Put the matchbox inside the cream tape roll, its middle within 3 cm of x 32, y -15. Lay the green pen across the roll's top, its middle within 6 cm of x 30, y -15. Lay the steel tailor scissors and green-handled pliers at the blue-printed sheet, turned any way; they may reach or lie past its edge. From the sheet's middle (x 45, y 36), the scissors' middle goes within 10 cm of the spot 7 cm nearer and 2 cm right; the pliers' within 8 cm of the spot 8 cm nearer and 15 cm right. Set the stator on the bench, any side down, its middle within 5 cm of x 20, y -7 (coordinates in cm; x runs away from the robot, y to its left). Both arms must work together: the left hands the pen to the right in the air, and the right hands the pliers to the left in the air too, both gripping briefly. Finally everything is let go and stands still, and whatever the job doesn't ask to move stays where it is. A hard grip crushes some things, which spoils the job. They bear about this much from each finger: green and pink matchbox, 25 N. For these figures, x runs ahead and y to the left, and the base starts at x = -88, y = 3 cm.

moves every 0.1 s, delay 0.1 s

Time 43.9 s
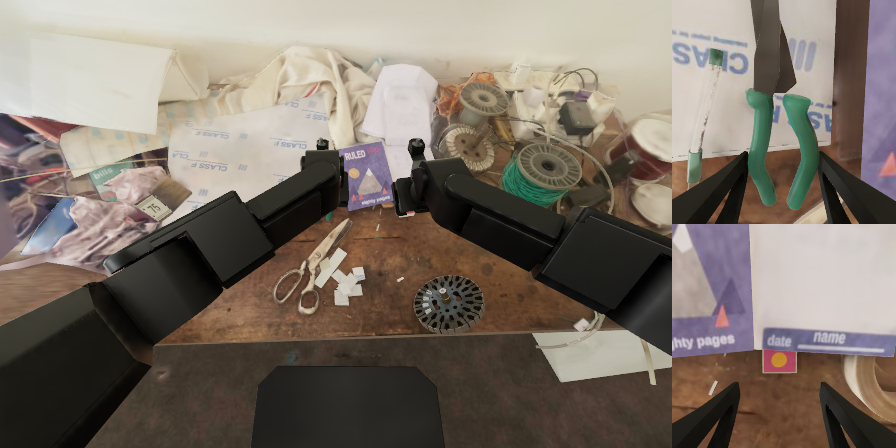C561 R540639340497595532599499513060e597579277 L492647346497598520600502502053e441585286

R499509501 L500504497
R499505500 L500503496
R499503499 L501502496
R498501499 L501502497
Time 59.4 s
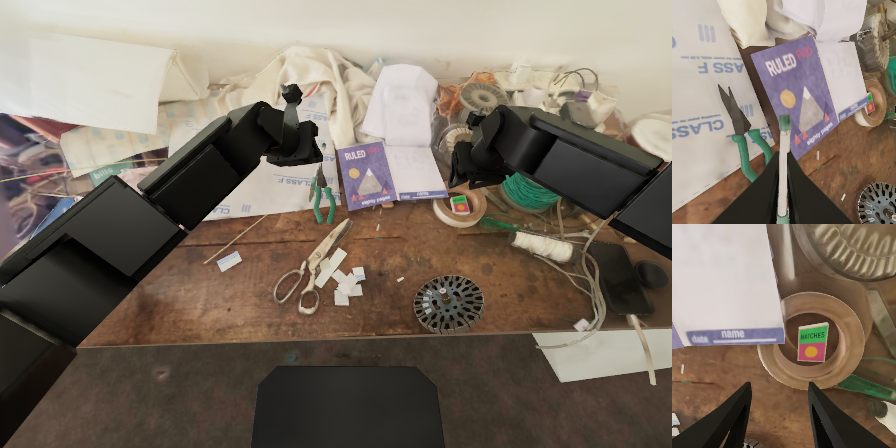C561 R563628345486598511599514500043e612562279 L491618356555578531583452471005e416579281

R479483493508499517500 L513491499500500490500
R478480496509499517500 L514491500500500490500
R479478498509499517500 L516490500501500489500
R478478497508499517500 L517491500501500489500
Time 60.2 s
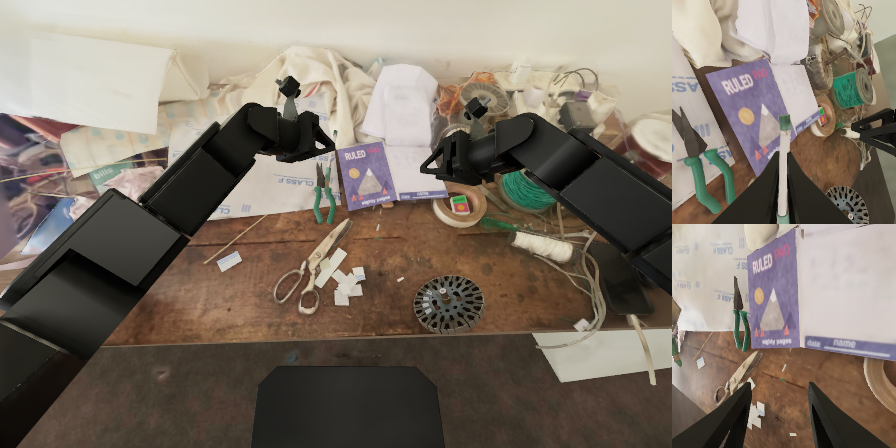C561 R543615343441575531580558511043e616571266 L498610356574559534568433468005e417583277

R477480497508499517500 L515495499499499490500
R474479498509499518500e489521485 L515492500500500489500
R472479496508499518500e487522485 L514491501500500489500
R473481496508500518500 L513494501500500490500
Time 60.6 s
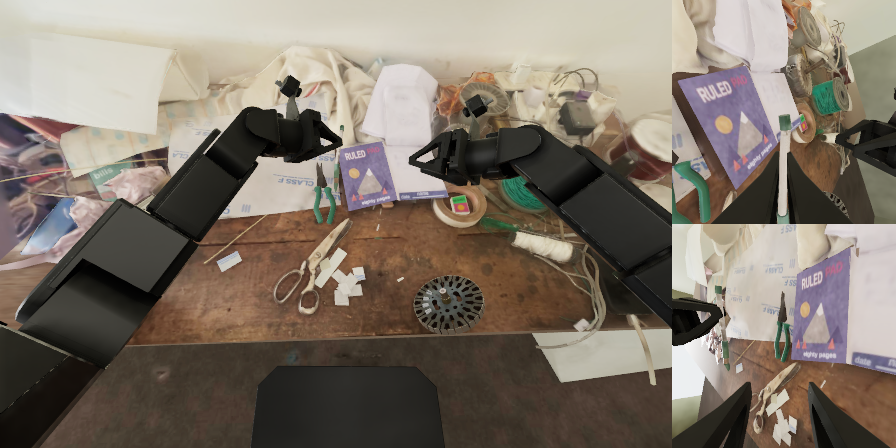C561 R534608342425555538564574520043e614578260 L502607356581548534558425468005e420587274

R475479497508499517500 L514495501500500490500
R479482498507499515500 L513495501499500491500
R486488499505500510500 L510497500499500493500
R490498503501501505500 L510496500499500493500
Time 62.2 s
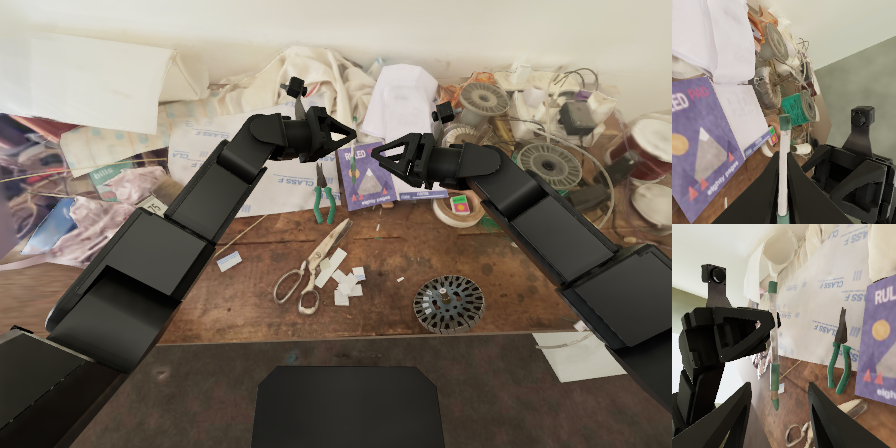C561 R517604343414529542543586528042e603588259 L508603356589530535542415467005e425590273

R500494504
R500494504
R500496503
R500498501
hold
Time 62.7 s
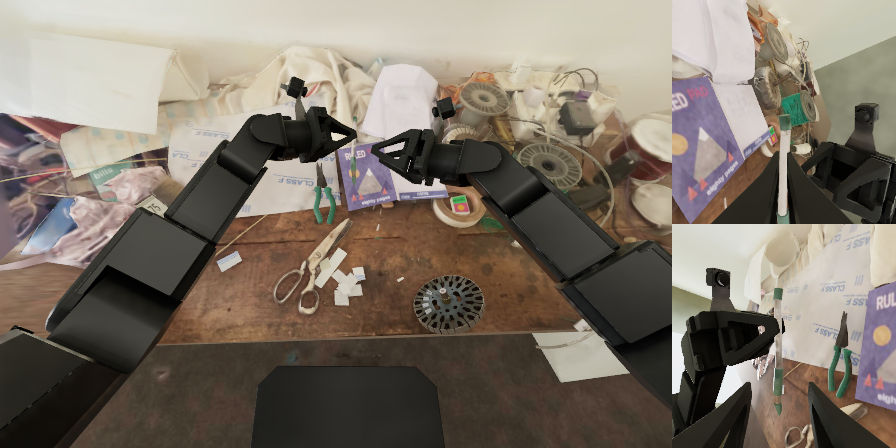C561 R517603344414529542543585529042e602588260 L508603356589530535542415467005e425590273

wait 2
R492501504
R485503507
R483502506
R485502504
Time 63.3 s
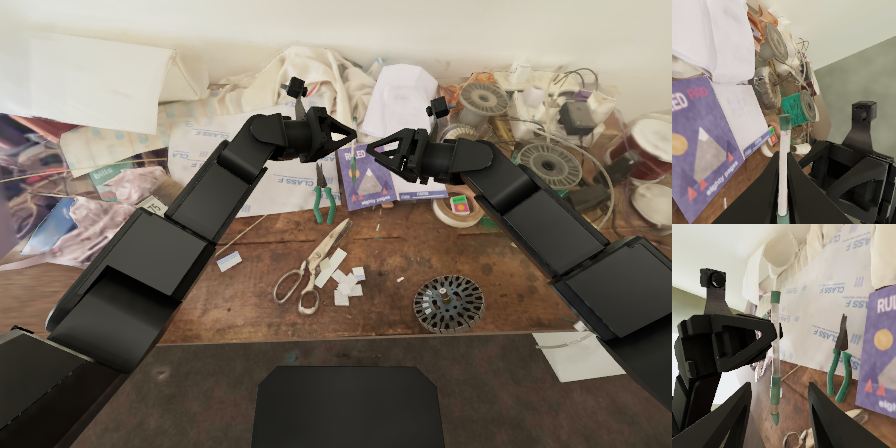C561 R514603346414529543544585530042e601588262 L508603356589530535542415467005e425590273

R491503504
R492503505
R492501504
R492501503
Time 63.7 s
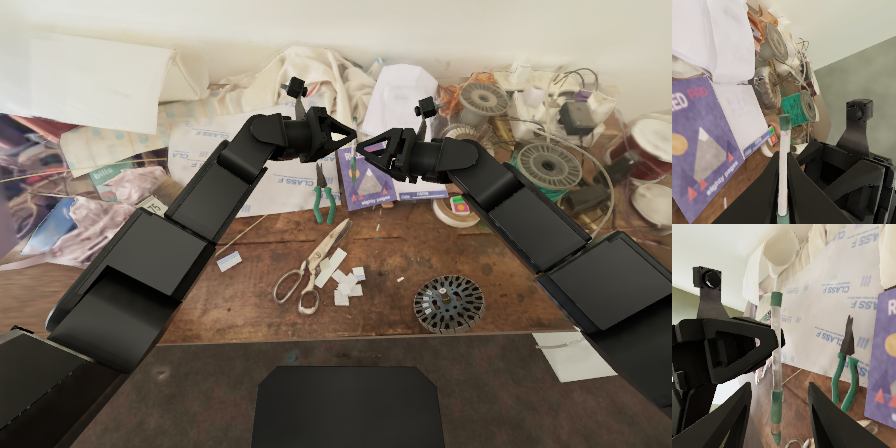C561 R510605347414529543544585530042e597589264 L508603356589530535542415467005e425590273

R492501503
R492501503
R493500502
R495499501
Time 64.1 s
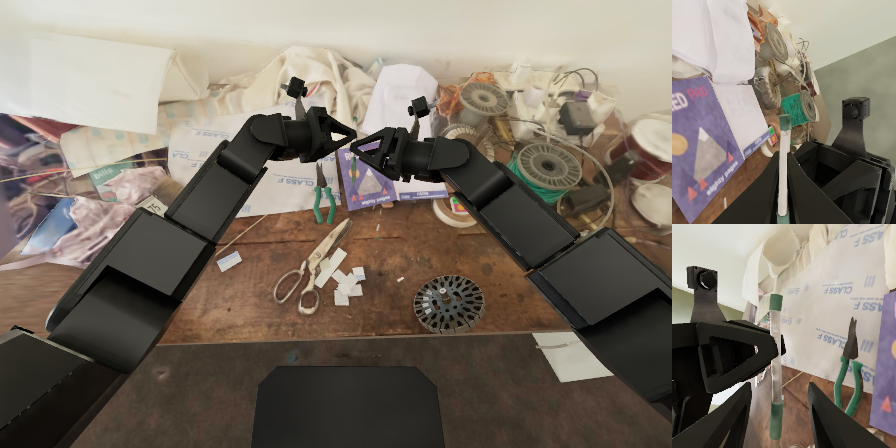C561 R508606348414529543544585529042e595589265 L508603356589530535542415467005e425590273

R497499501
R498499501
R498499501500500500495
R498499500500500500495
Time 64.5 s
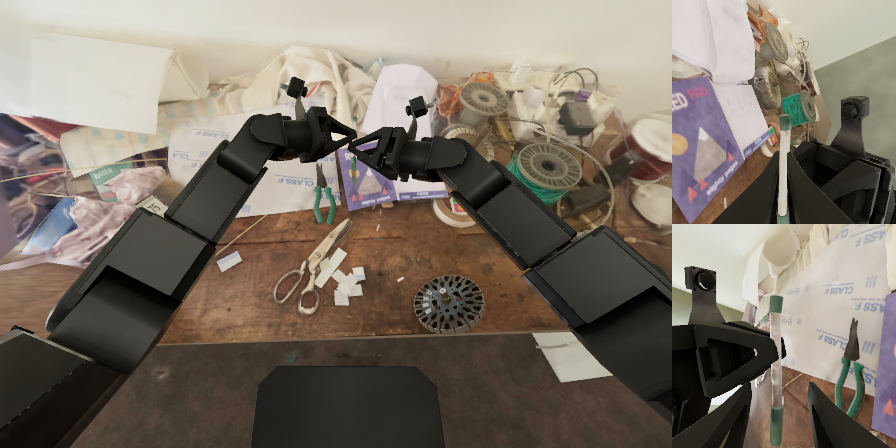C561 R507606349414530543544585529042e594589266 L508603356589530535542415467005e425590273

R498498500500500501492
R499498499500500501492
R500499500500500500492
R500499500500500500492
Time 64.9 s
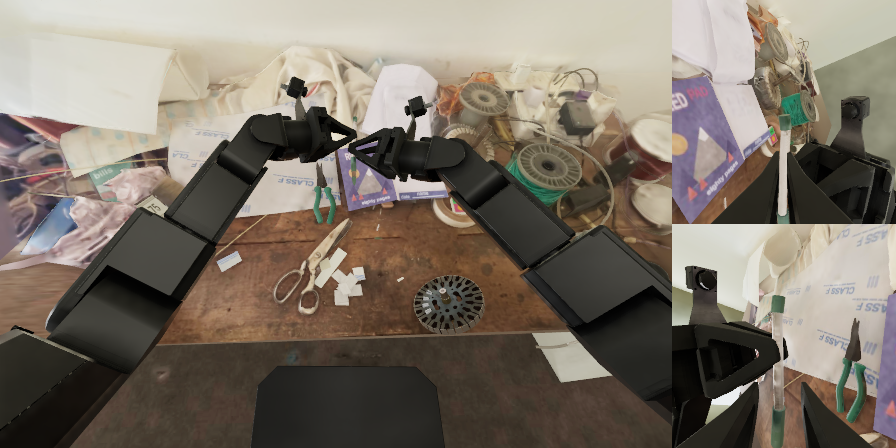C561 R506606349414529542544585530030e594589266 L508603356589530535542415467005e425590273

R500499500500500500492
R500499500500500500492
R500499500500500500492
R500499500500500500492
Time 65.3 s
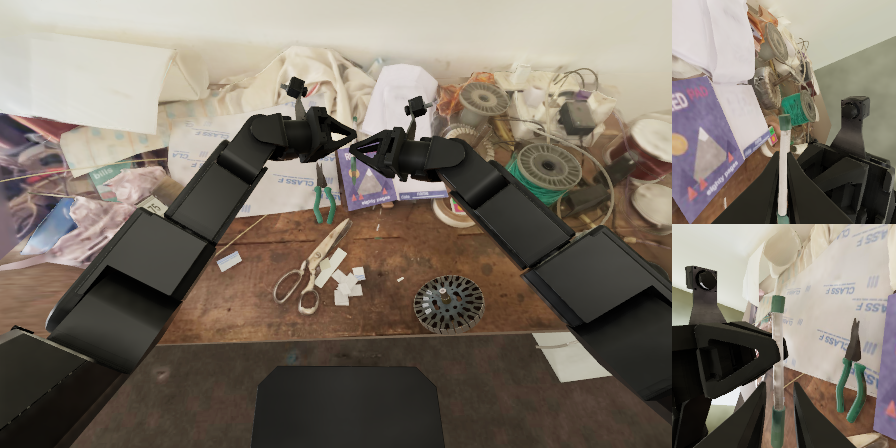C561 R506606349414529542544585530019e594589266 L508603356589530535542415467005e425590273

R500499500500500500493
R500499500500500500494
R500499500500500500495
R501499500500500500495
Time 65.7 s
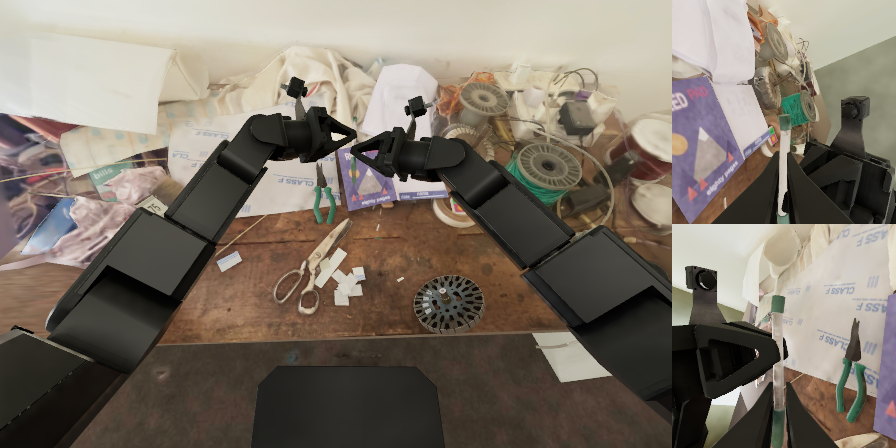C561 R507606349414529542544585530007e594589266 L508603356589530535542415467005e425590273

R500499500500500500495
R500499500500500500495
R500499500500500500495
R500499500500500500506
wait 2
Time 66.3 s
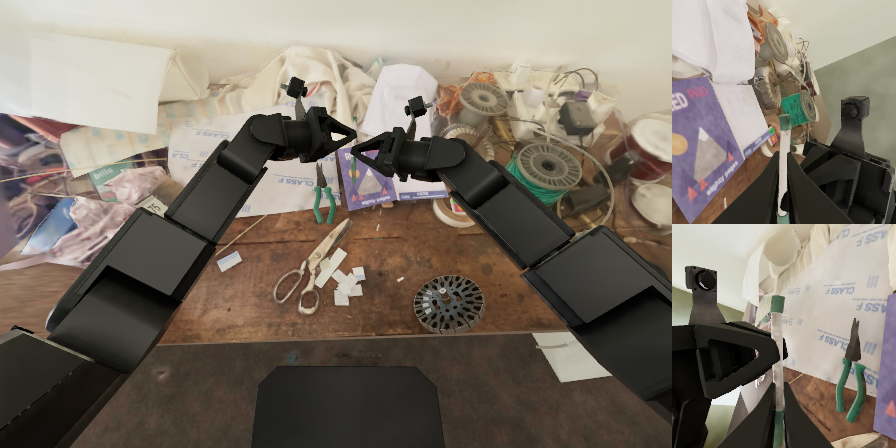C561 R507606349414529543544585530005e594589266 L508603356589530535542415467005e425590273

hold
hold
L500499500500500500530
L500499500500500500530
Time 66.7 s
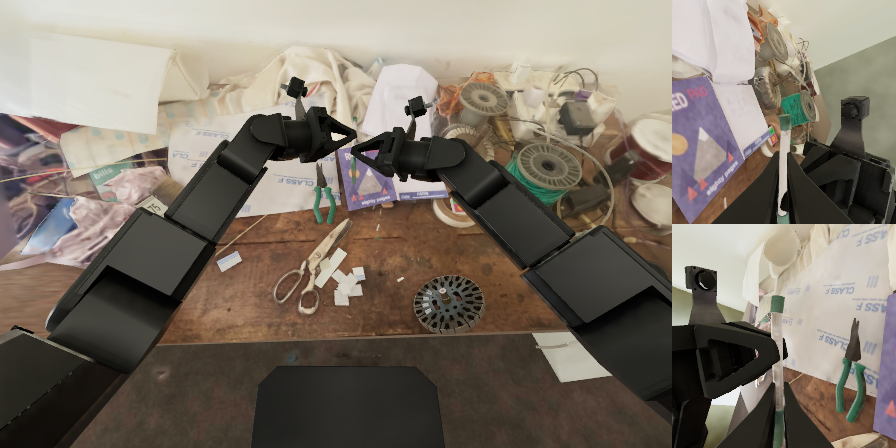C561 R507606349414529543544585530006e594589266 L508603356589530535542415467010e425590273

L500499500500500500520
hold
hold
hold
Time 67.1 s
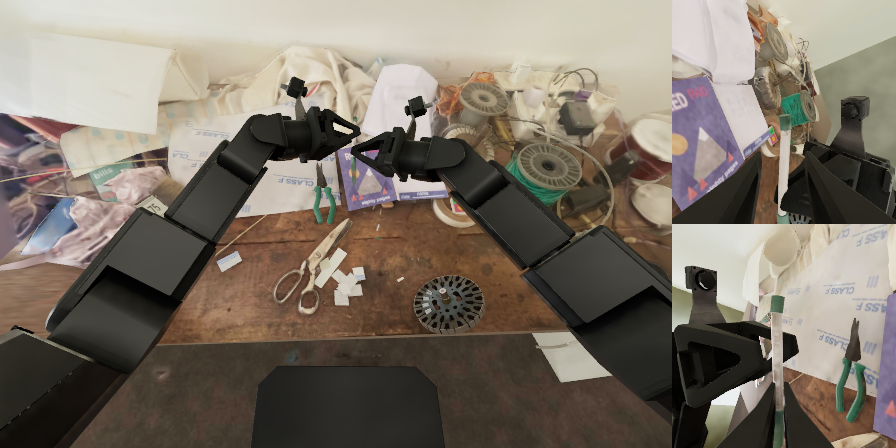C561 R507606349414529543544585530006e594589266 L508603356589530535542415467034e425590272

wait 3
L490496497
L482492493
R508502499499500496500 L471493485501501504500
R515505499498500493500 L461494482501501508500
R514502500499500493500 L468493486502501507500
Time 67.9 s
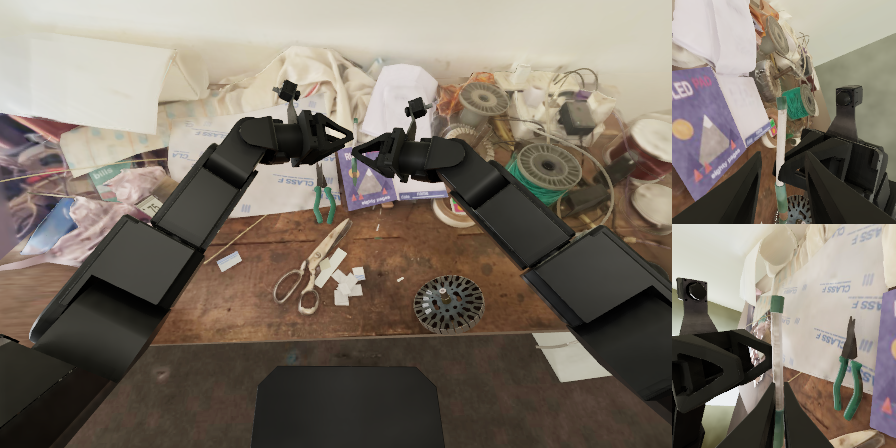C561 R507607349415532542546585528006e595589266 L503603352588533533543416468034e420590270

R525504501499501489500 L482498485503503510500
R533508500498501484500 L491506481502505515500
R525504499500500489500 L495505484501505510500
R525503500500500489500 L495507483501505511505
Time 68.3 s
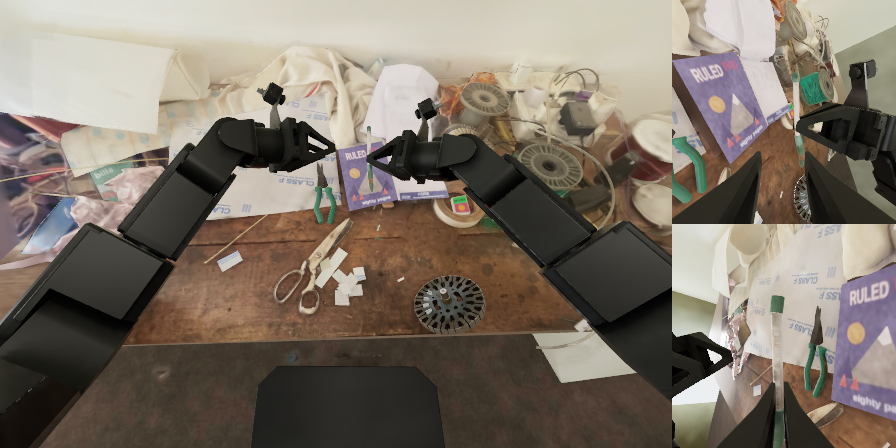C561 R516611348422547542559577523006e600586266 L496604347584545531554423466034e413588267

R529509498497500485500 L494513481501505516505
R520503498499499489500 L496507484501505511500
R528503502500501488500 L496505485501505511500
R531509499498501485500 L494510482501505515500
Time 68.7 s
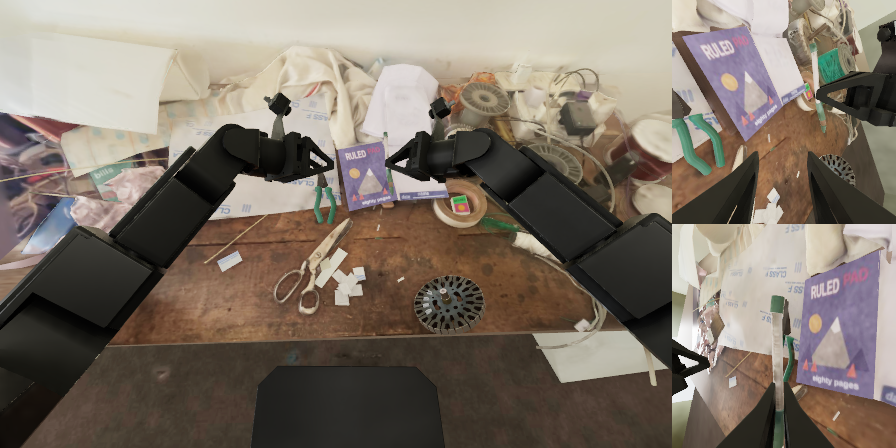C561 R525615348431560540570568521006e605581267 L495609341577558526563432463038e410586266

R523505498499500489500e509492499 L496506486502505511500e494495499
R526505500499500488500e509491499 L496504486502505511505
R530508499497501486500 L494509483501505515505
R522503500498501491500 L499505484501505510500
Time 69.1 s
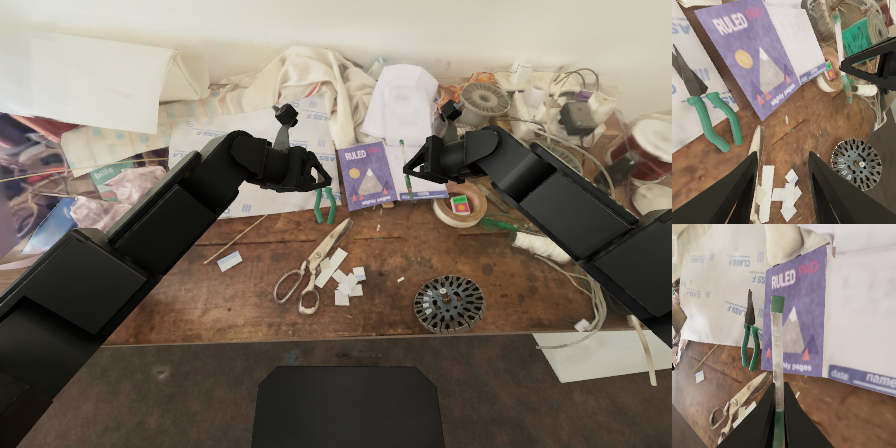C561 R534619347443573538582555518006e608578267 L493614335567571522572445459040e408585266

R528504502499501489500 L496505485501505511500
R532509500497501485500 L492510484501505515500
R525506500498500488500 L496505487501505510500
R528506501499501488500 L496503488501505511500
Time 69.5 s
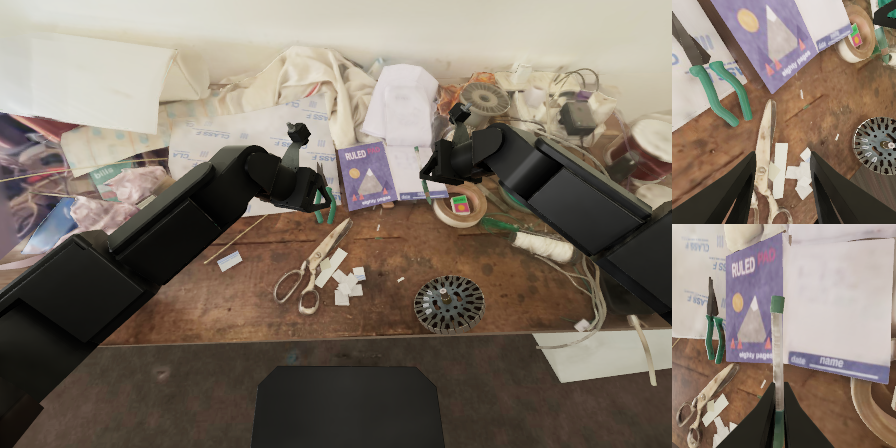C561 R544622347456583535590542515006e611575269 L492620328556581518578456455042e407584267

R533511499497501484500 L492507486502506516500
R526508499497501489500 L496503488502505510500
R530507501498502488500 L496505487501505510506
R535511500497502484500 L492509484501505515506
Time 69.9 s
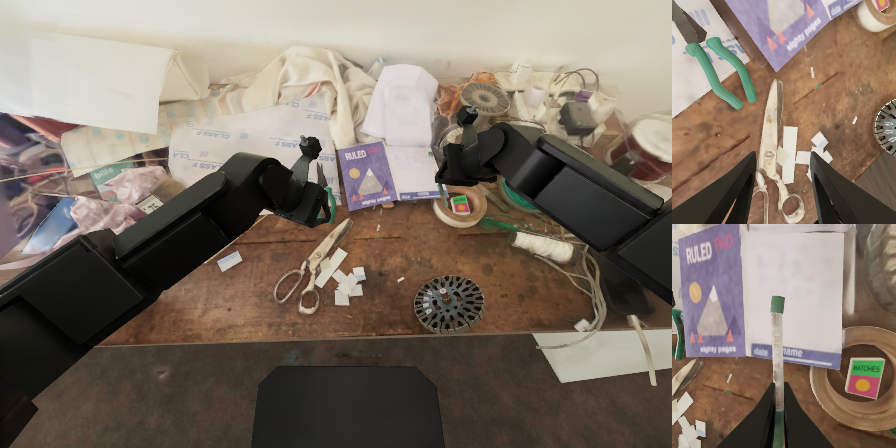C561 R552626346470590532595527514006e613571270 L491623323543589516581469450043e408583269

R528509500497501489500 L495506487501505511500
R530510500497502489500 L497504487501505510500
R535513500497502485500 L493506487502505514500
R529511500498501488500e501497500 L497504488501505510500e499488514
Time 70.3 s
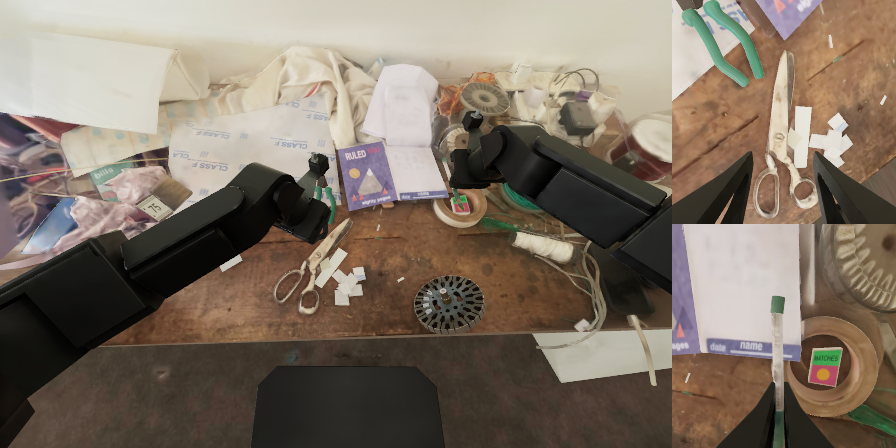C561 R562630346486595529599511512006e614568272 L488628318527595514583484446047e408582271

R521518500498501493500e498504498 L499506486500505511500e502487517
R514527499499502496500 L493506487502506515500
R512526495498502496500 L495505489501505510500
R503522492497501499500 L501509495500503503500
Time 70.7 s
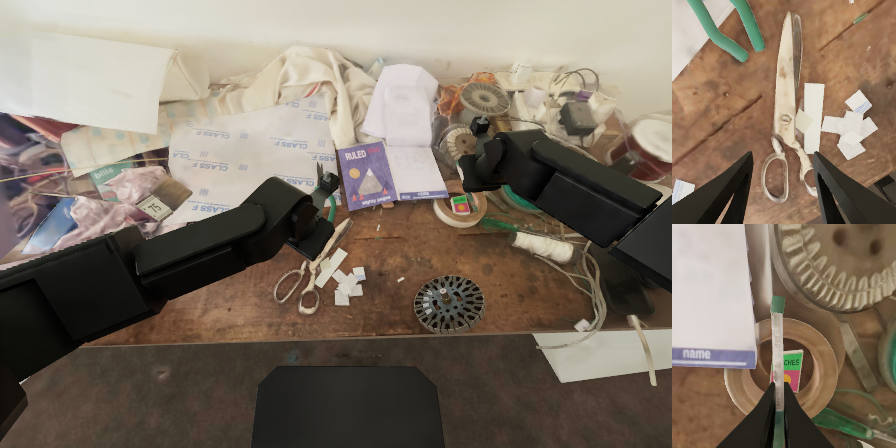C561 R571636348497596529599500510006e613568273 L486632312512598513581498441047e410579276

R499517495 L502514503e503494508
R501513495 L501512502e503492510
R501512493 L499510503
R501510495 L501507507
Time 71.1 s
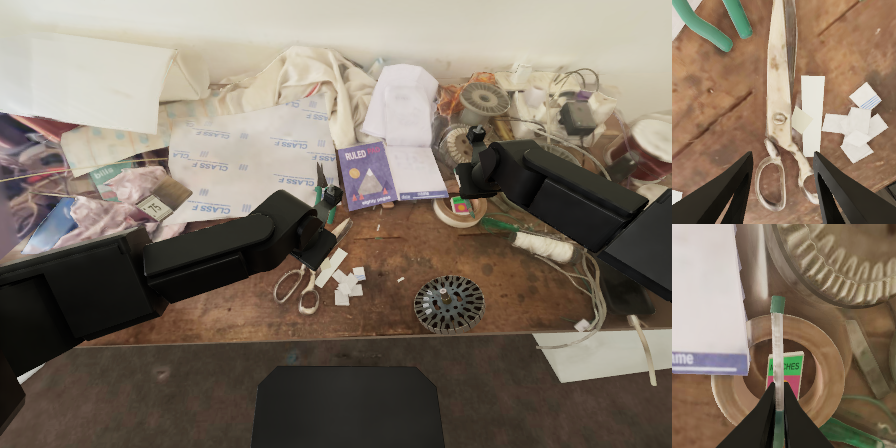C561 R571640347498596528600500510006e612570273 L487637311511599513580499440047e411579277

R500510495 L500511504
R499509494 L501509501
R500508494 L500508501e503496506
R500508494 L502508499e503496506
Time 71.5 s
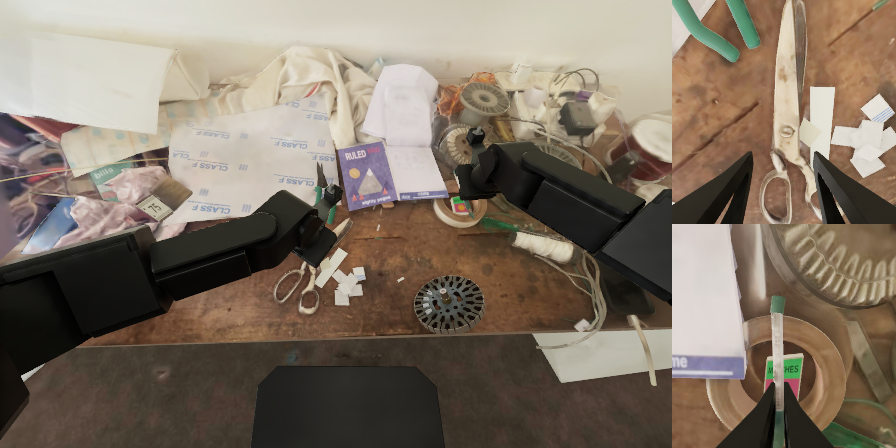C561 R571641348498596528600500510006e611570273 L487640313511598514580499440047e412579278

R500508494 L500507501
R499508493 L501503506
R499507494 L501503504
R499507494 L501502503
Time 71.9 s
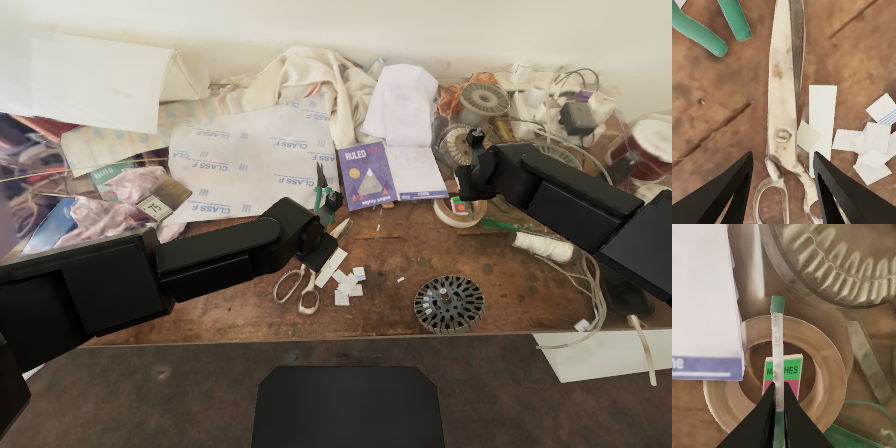C561 R571642348498596528600500510006e611571273 L487644313511599513580500440047e413579279

R499506494
R499506494
R499504495 L501498500
R500502498 L501498500
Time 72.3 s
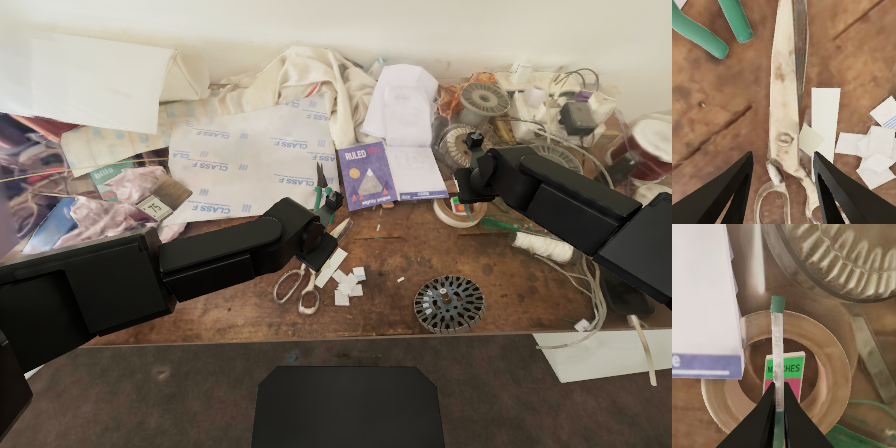C561 R571643346498596527600500510006e611571272 L487644313510599513580500440047e413579279

L501498501
L501497502
L501497501
hold
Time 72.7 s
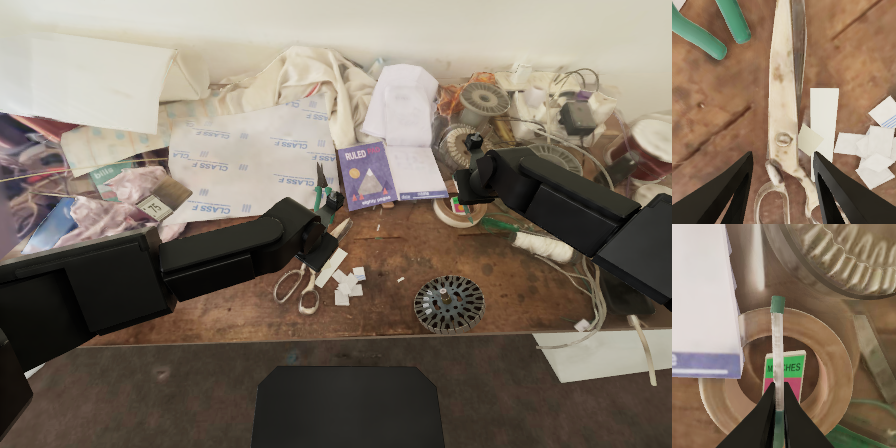C561 R571644346498596527600500510006e611571272 L487644313510599514580500440047e413579279

hold
hold
R500499500500500500522 L501502501500501500509
R500499500500500500522 L502505502500501500509
R500499499500500500515 L501508503500500500505
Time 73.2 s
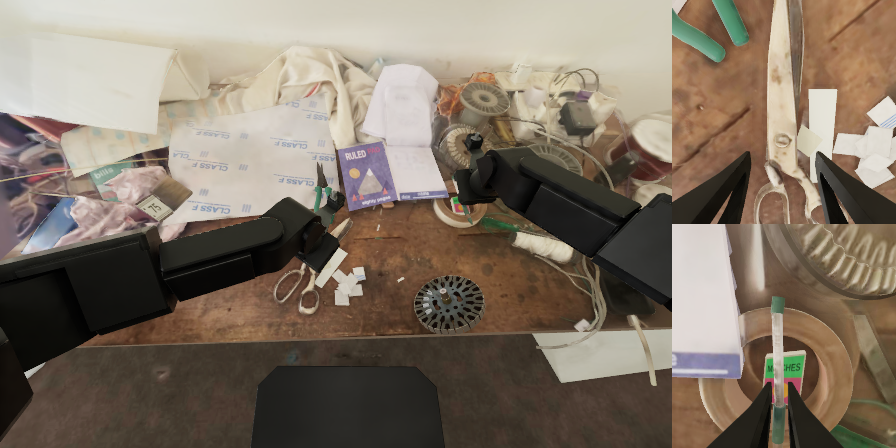C561 R571644346498596527600500510018e611571272 L488644313511598514579500439052e413579279

L499510503
R500491499 L497510501
R500482500 L498510500
R499469497501501501500 L499509499
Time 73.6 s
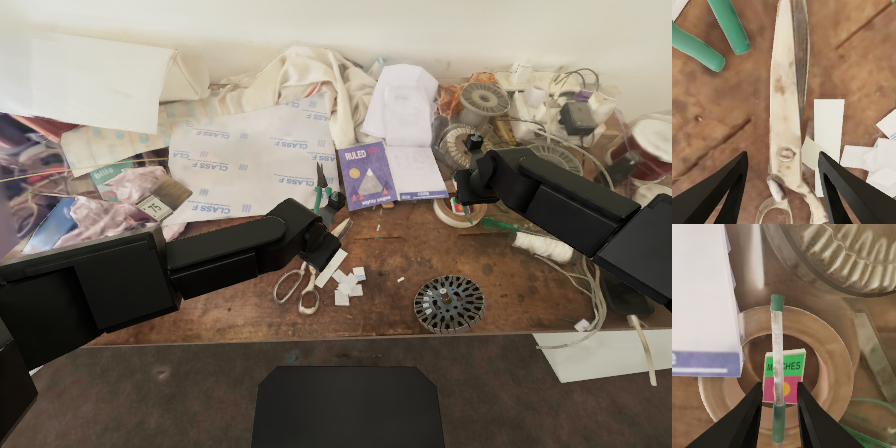C561 R571643345498597526600500510026e612571272 L488647315511598515579500439055e415579279

R499459496503502503500 L499508498
R503457496504502503500 L498507497
R501467486505506506505 L498507497
R495477475506509510505 L499507496
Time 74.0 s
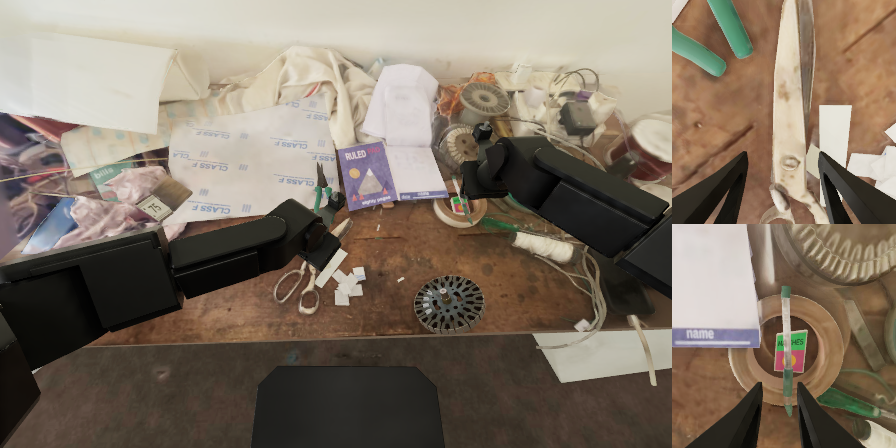C561 R570632342496596528600503505027e616569269 L488649316511598515579501439055e415580280

R493487470504507510500 L499506495
R495489467503507509505 L499505495
R496483470506510510500 L499504495
R497485474505508509500e508511465 L499504496
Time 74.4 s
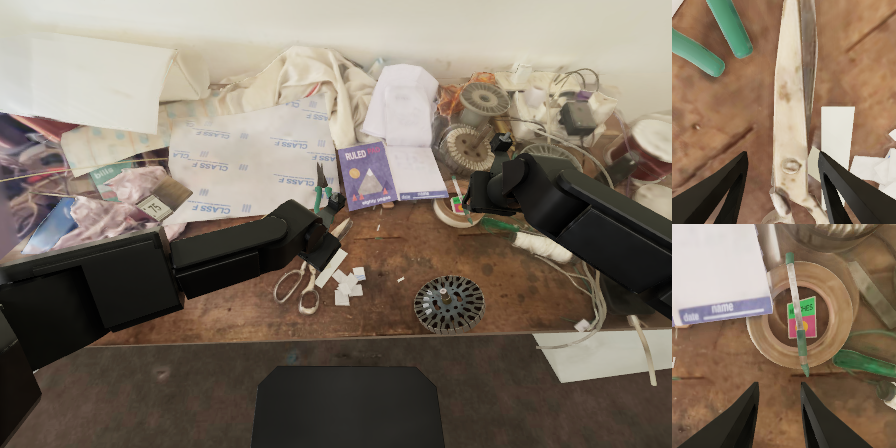C561 R567629331488593534598516493032e620573258 L488649316511598515579501439055e415580279

R496488470504507509500e506512463 L499503496499500501495
R496484471506510510500 L500502496499500501495
R494485473504507509500 L500501497500500500490
R495486472504507509507 L499501498500500500490
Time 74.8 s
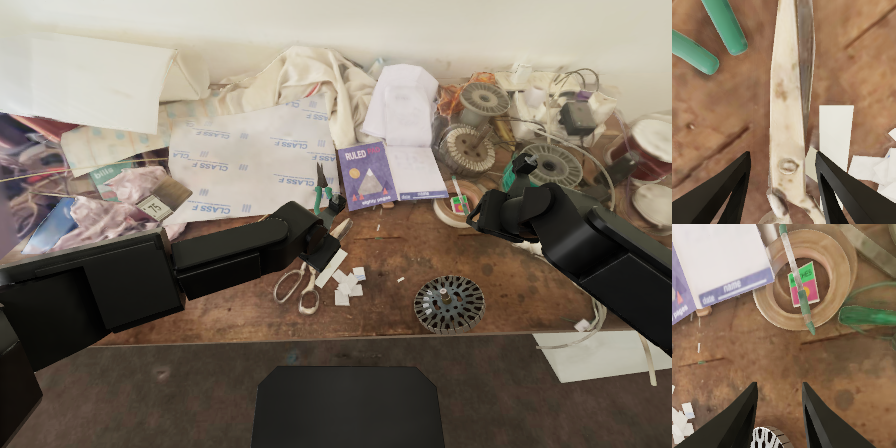C561 R565627319481589541594528481033e622578243 L488650315511598514579500439049e416580279

R497483472506511510507 L498501498499500500490
R496486472504508509500 L497501500500500501490
R494488470504507510500 L496501501500499501490
R494484472506510511500 L497500500500499501490
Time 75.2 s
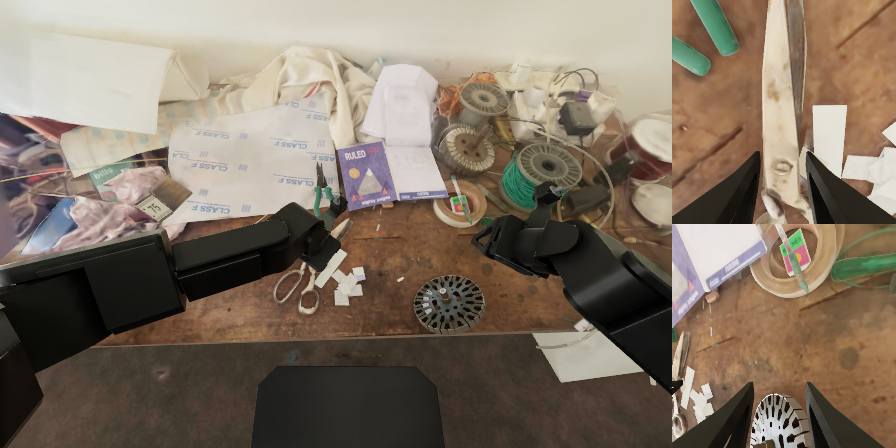C561 R565624308477585548587539472039e622581228 L489650315511598514579500438033e416580279

R493487472504508510500 L497500500500500501490
R491488471504508510506e484510452 L499500500500500500490
R495483473506511511507e480509445 L500500500500500500495
R494487472504509510500 L500500500500500500495
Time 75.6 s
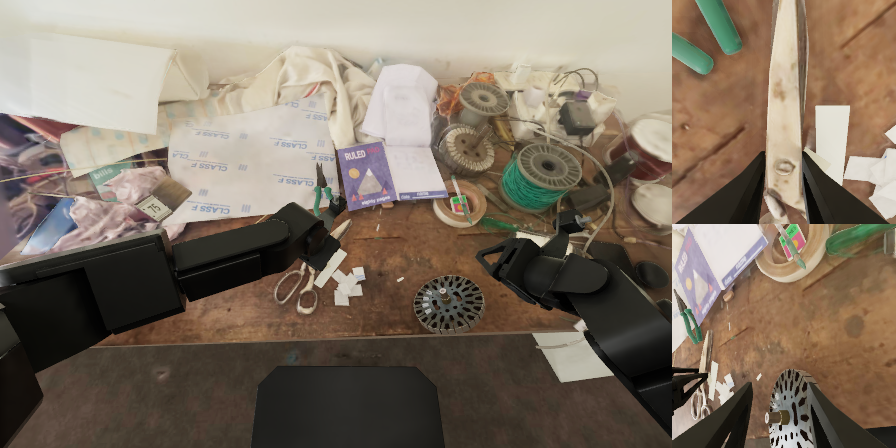C561 R563621297473578557577552464042e617585210 L489650315511598514579500439027e416580279

R494492470503508509500 L499500500500500500495
R497491472506511510500 L499500500500500500505
R497495472503509509500
R496502470502509509500 L499496499
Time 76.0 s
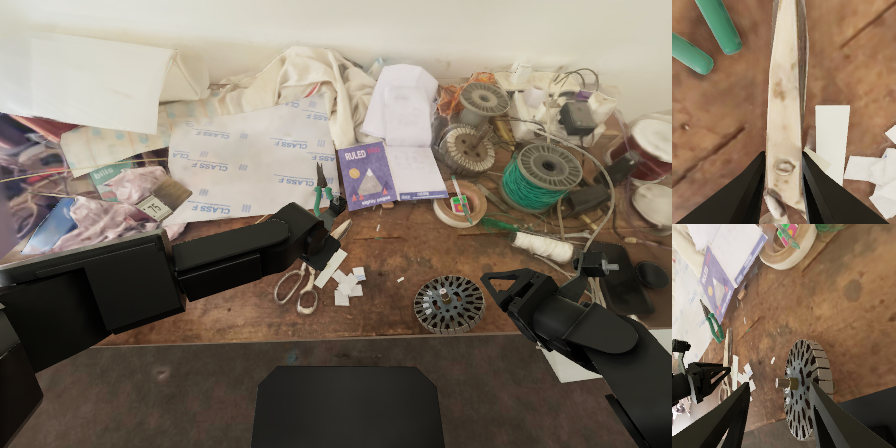C561 R560620285471571564564564458045e608585189 L489650315511598514579500439027e416580279

R498500475506510510500e468487445 L499491499
R502507471502510508500e469485449 L500490498
R499514468500511509500 L500484499
R501510476503510507500 L501479500
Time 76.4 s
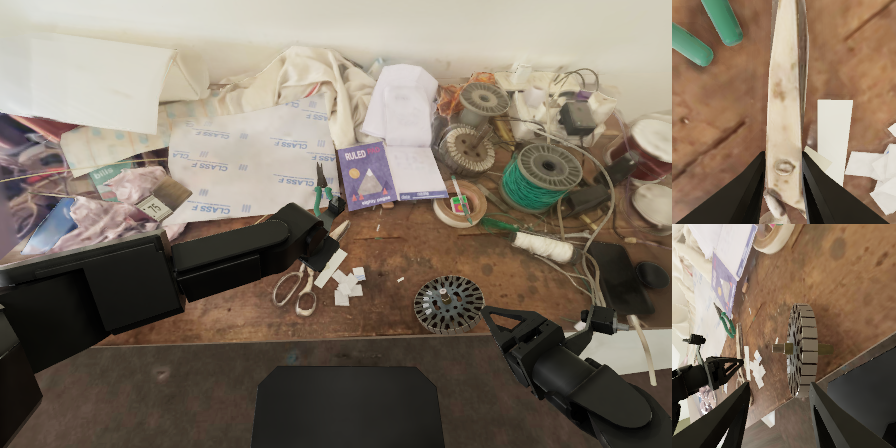C561 R557620274470562572549575456045e596581168 L488650314509599512580500440027e416580279

R504512473500509506500 L503476503502501498500
R501511480499506505500 L505480504502501498500
R503508498 L505476506503501498500
R501507509 L504472507503501498500
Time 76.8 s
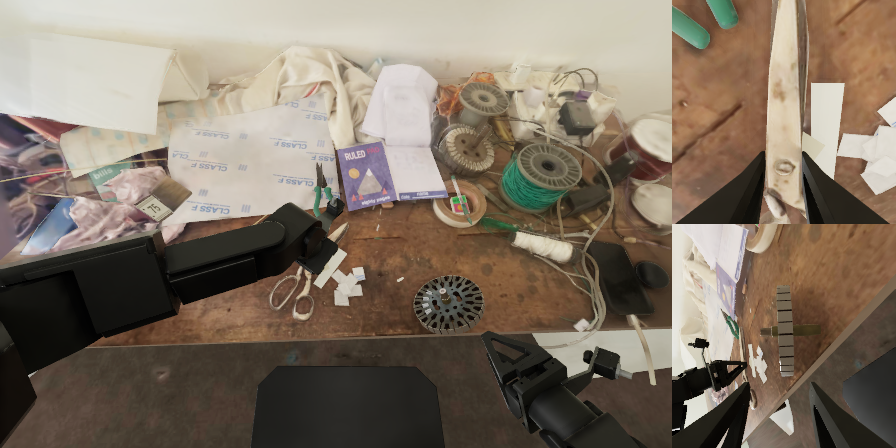C561 R556624266472558576539579454045e589575158 L487648311508599510580499440027e414580279

R499506513 L505470509504502497500
R499501512 L504476510505501497500
R499501509 L504478508504501498500
R499501508 L503478507503501498500e496487509
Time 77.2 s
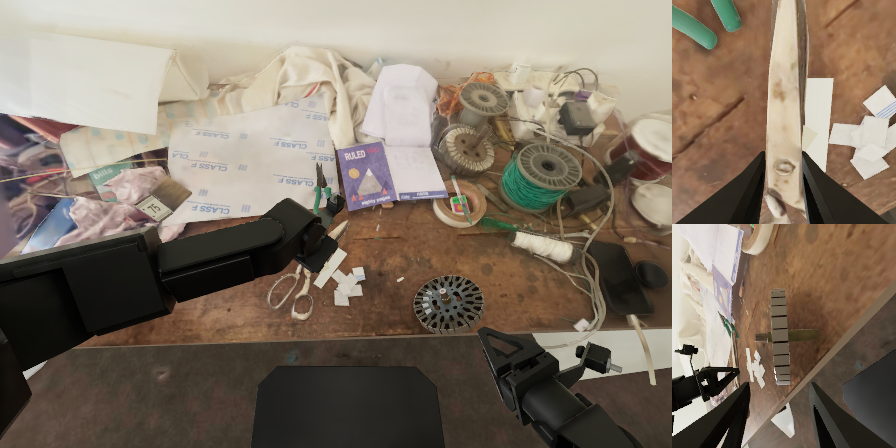C561 R556626268472559576539579453045e588578160 L487644310509599510580499440027e413578279

R499502509 L504477508504501498500e496485511
R499501510 L503476510504502498500
R499501509 L504478507503502498500
R499500509 L503480506503501498500
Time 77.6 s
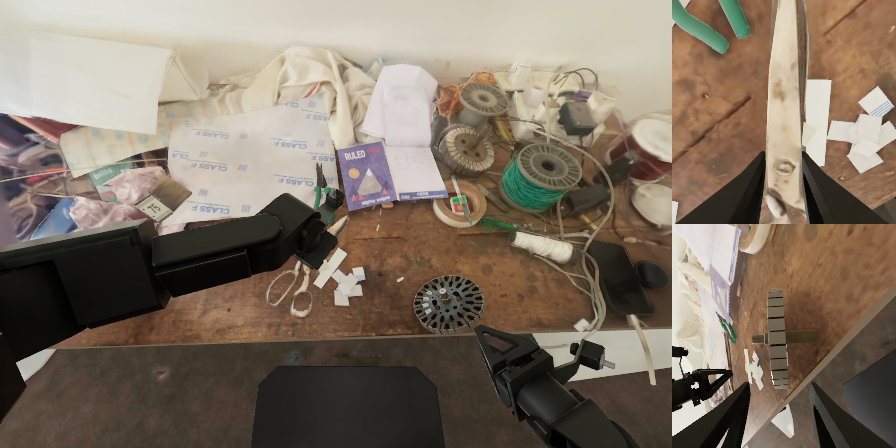C561 R556628269472559576539579453045e588579161 L487640311509599511580500440027e412576281

R500499508 L504482507503501498500
R501499506 L503484507503501498500
R501498505 L503485508503501498500
R500497505 L503485508503501498500
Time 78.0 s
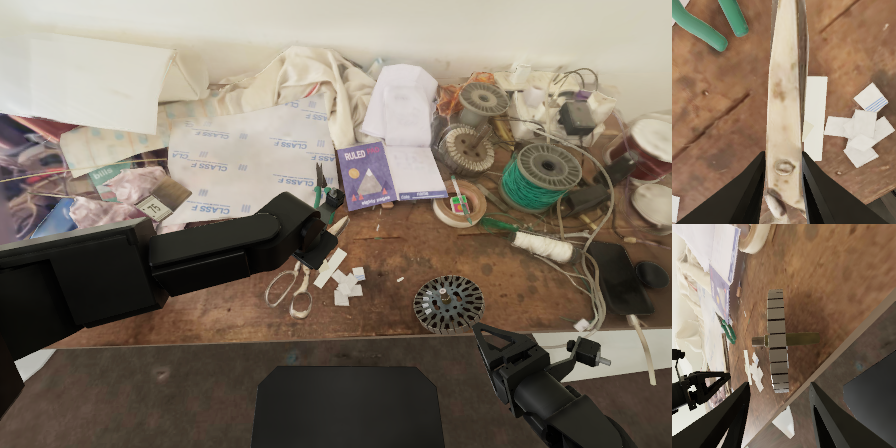C561 R556628270472559576539579453045e588580162 L487639310509599511580500440027e412575281

R500497505 L503485508503501498500
R500497505 L503485508503501498500
R500497505 L503489506503501498500
R500498503 L502494503
L501496501
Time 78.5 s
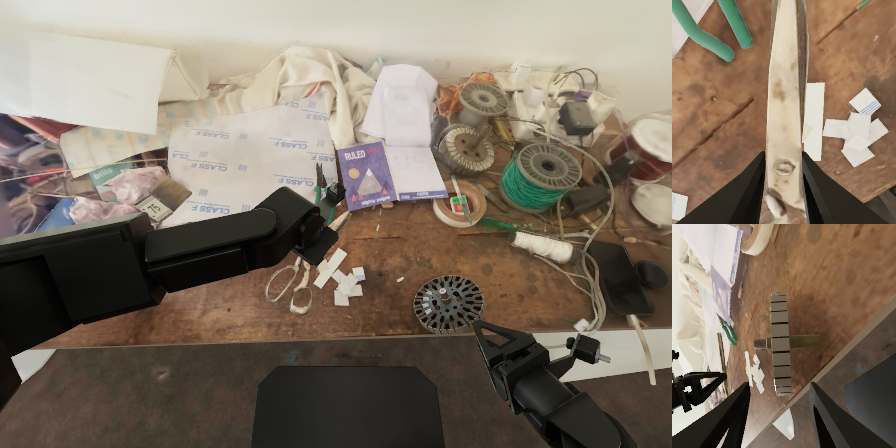C561 R556628271473558577539579453045e588581163 L488636312510599513579500439027e412574282

L500497501
L500497502
L500498502
L500498502
L500498502
L500498501
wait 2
R500503504500498500505 L493499509500500501500
R499507508500495500505 L485498518
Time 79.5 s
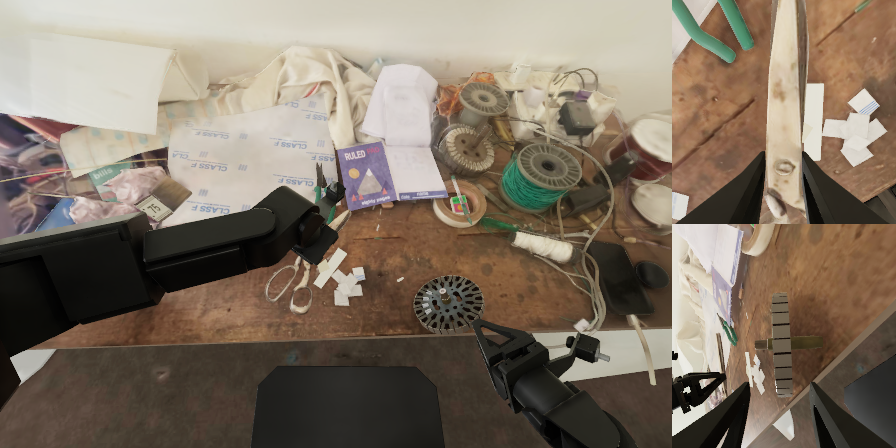C561 R556628272472558577539580454045e588581163 L488636312511598513579500438027e411574282

R500509509500496500500 L474498528502498503500
R500509507 L467500532502497504500
R500507504 L472501526501498504500
R499506505 L473501526501498503500
